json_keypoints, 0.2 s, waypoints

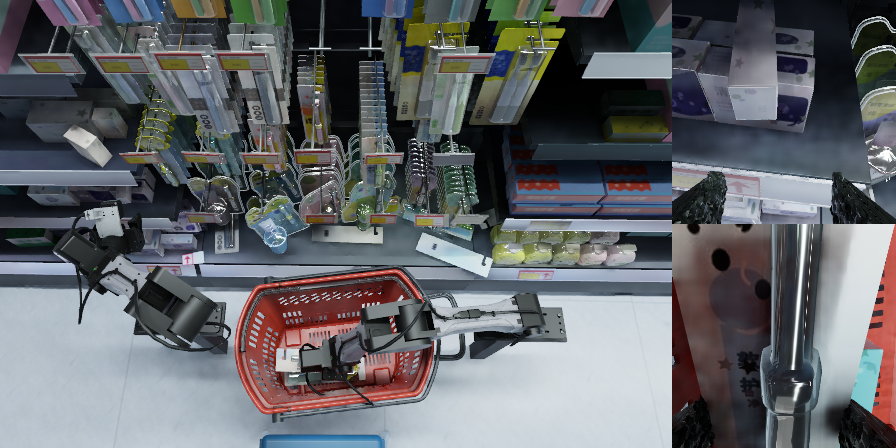R -57 43 157, 7 13 -99, 100 1 7, 60. L 217 531 513, 87 6 -49, 9 -100 3, 53. Camera -254 -5 1607, 39 3 -92, 2 -100 -2
{"right": {"points": [-65.4, 27.8, 275.2, -96.7, 43.0, 153.5, -16.7, 44.0, 159.5]}, "left": {"points": [113.0, 524.1, 571.8, 220.3, 495.2, 513.8, 214.0, 567.4, 511.6]}}

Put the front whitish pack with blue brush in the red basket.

{"right": {"points": [-65.9, 23.3, 242.8, -99.6, 18.9, 122.6, -30.8, 28.6, 123.0]}, "left": {"points": [115.2, 528.3, 576.8, 227.6, 501.3, 528.5, 221.6, 573.1, 528.0]}}
